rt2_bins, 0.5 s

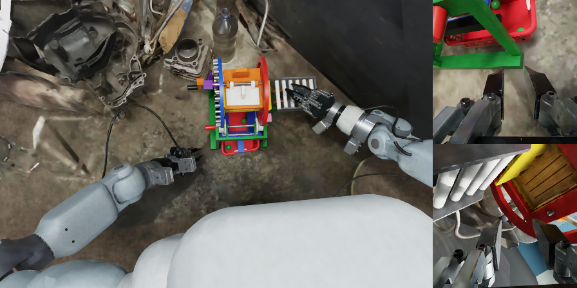R 454 -199 259, 65 72 -24, -56 67 49, 34. L 324 81 96, 36 -65 -67, -91 -9 -40, 20. Camera 104 48 1194, 22 -2 -98, -9 -100 0

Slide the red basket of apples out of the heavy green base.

0 128 128 128 128 128 128 167 118 105 125 121 150 124 209
